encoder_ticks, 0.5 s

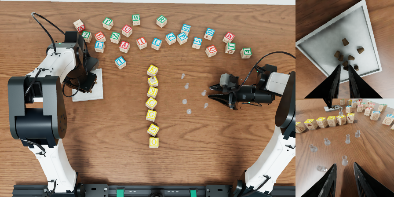R joints -17 124 64 -39 -66 -100, 349 -201 31, 21 88 -43, 97 -23 -1, 34. L joints 0 119 78 -51 0 23, 366 259 18, -2 0 -100, -36 -93 1, 18. Camera 20 42 877, 34 -1 -94, 0 -100 2
1859,3460,2773,1605,1301,914,34,2049,3397,2936,1471,2053,2306,18

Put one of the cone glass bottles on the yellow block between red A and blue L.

1859,3460,2773,1605,1301,914,34,2048,3391,2934,1473,2053,2313,5
